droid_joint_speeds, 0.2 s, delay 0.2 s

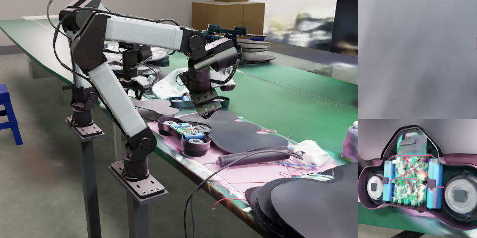R joints -14 63 51 -60 -37 3, 234 -171 177, 39 53 -75, -4 -80 -59, 98. L joints 20 87 52 -55 0 86, 225 300 56, -1 0 -100, -91 -40 1, 90. Camera -371 -1055 526, 48 80 -35, 86 -52 0

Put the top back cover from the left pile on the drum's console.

[0.00, 0.00, 0.00, 0.00, 0.00, 0.00, 0.00, -1.01, 0.21, 0.18, -0.07, 0.04, -0.47, 0.30]
